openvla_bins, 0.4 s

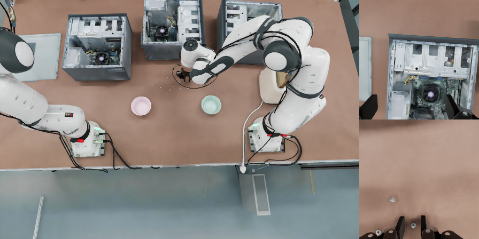R 48 -255 1241, 0 26 97, 100 5 -1, 26. L -559 -609 861, 0 18 98, 99 -10 2, 89. Camera 1144, 1 -26 -97

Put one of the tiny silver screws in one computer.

128 128 128 128 128 128 75 128 128 128 128 128 128 255
